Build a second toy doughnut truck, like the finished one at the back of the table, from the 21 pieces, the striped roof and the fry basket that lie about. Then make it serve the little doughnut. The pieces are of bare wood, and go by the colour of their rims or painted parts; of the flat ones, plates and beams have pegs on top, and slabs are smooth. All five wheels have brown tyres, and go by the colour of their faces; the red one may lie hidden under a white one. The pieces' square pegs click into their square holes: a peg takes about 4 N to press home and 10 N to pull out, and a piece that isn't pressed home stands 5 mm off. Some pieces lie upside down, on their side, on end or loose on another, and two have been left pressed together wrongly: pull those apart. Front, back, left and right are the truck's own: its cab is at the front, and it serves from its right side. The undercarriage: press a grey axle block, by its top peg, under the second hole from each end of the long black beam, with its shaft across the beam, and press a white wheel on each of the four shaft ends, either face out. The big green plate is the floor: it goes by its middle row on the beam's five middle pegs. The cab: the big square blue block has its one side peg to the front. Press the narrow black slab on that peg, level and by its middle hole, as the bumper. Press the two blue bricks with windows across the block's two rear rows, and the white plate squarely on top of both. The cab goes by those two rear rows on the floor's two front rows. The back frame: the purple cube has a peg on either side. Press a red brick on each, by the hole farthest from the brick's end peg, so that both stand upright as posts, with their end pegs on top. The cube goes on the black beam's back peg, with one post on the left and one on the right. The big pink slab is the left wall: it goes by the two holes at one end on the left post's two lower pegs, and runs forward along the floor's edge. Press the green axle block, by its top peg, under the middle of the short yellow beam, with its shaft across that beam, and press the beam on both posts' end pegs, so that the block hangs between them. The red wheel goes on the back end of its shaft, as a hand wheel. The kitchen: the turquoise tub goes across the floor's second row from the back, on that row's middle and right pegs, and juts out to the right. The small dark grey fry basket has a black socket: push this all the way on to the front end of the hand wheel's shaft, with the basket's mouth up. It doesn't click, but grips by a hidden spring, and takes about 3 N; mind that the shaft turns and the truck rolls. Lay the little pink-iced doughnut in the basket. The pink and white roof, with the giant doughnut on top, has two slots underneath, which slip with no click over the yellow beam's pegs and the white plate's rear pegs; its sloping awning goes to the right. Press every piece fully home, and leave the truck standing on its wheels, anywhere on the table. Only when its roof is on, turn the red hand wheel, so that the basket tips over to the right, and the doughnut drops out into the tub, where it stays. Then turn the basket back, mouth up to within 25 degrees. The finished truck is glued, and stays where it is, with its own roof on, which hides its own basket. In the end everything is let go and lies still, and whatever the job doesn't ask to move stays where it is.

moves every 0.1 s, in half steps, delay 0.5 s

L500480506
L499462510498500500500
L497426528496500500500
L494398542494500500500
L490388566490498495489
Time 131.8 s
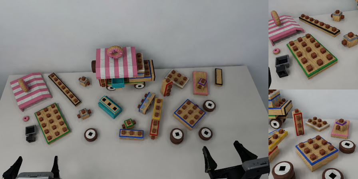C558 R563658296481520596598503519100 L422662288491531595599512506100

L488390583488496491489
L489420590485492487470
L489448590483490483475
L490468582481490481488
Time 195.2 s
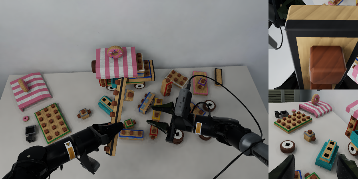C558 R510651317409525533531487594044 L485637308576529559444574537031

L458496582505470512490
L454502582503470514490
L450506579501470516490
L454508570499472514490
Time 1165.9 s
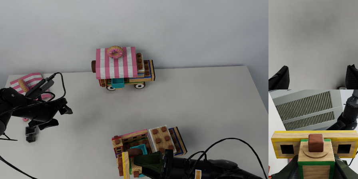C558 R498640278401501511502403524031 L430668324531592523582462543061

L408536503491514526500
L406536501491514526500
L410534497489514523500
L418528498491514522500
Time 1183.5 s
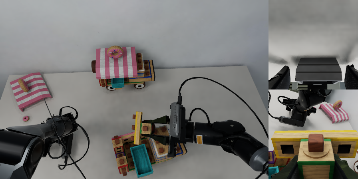C558 R506645303408533522507460591031 L400698311431572497504501400059

R498496494 L500500500500500500462
R498496494 L500500500500500500462
R498496494
R498496494
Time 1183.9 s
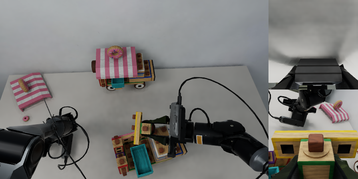C558 R506645303408533522507460591031 L400699311431572497504501400039

R498496494
R498498494
R498500496 L500490500
L500480500
L504454506504498500490
L507430512508498498490
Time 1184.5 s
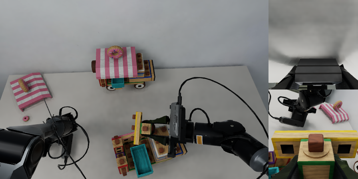C558 R506645303408533522507459591031 L400699311431572497504501400039

L519414523516494493490
L528410536525494489490
L534414540527494487490
L540416536527496485490
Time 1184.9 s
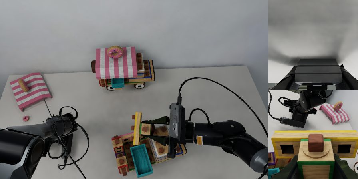C558 R506644303408533521507459591031 L400696311431572498504501400039

L546416533527498483490
L547416529525498481490
L557422523523500475490
L567426518520502471490
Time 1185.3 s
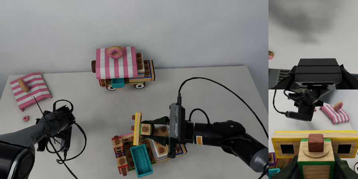C558 R506644303408533521507459591031 L403685316434575504507511401039

L565440512516504471490
L576452506512506469490
L586460503508508464490
L576468502506508468490
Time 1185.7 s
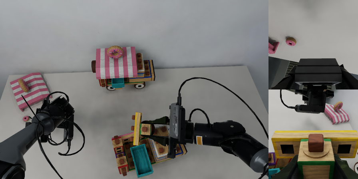C558 R506645302408533521507459591031 L411673321443581514511525404039

L580468500504512468490
L588468497502514466490
L580468498504512470490
L584464496504514468490
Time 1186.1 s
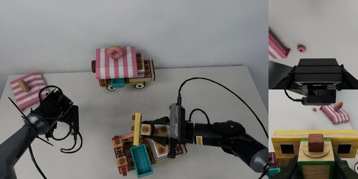C558 R506645302408533521507459591031 L420668323456587520513528405039

L588460495504516466490
L578460496504516468490
L585456492506516466490
L589452491506518466490
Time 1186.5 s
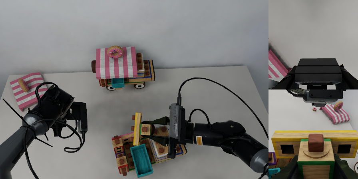C558 R506645302408533521507459591031 L433665322473594522512526404039

L583452492506516468490
L585446492508518468490
L587442489508520466490
L579444488508518468490
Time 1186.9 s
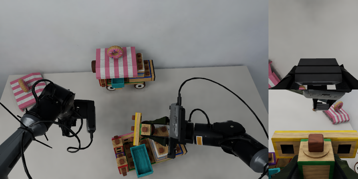C558 R506645302408533521507459591031 L443662322488597523510524404039

L581438484508520468490
L583434482508520466490
L579436482508520468490
L579430480510520468490
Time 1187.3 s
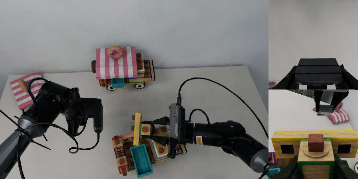C558 R506645302408533521507459591031 L457657321507597525506525403039

L579426476510522466490
L573426476510520468490
L573422474512522469490
L576418470512522467490
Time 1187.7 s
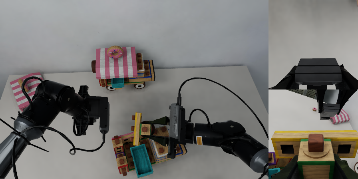C558 R506645302408533521507459591031 L466651319522594525502525403039

L570422470512522469490
L568416468512522469490
L568412466512522467490
L562414465512520469490
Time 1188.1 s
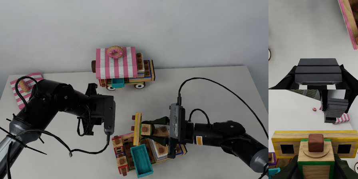C558 R506645302408533521507459591031 L476643317537589525497528404039

L560410461512522469490
L560406457514524467490
L556410457514522469490
L559422441510522464490
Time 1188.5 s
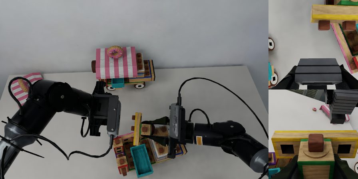C558 R506645302408533521507459591031 L486635313552582524493533406039

L560436433506520460490
L549450443504516466490
L537478452501508472490
L524498461499502478490
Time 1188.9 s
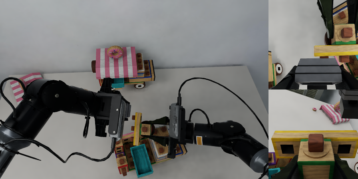C558 R506645302408533521507459591031 L495624308567571521488538408039

L518506465497500482490
L516502471497500484490
L515490479501500486490
L513488487503500488490
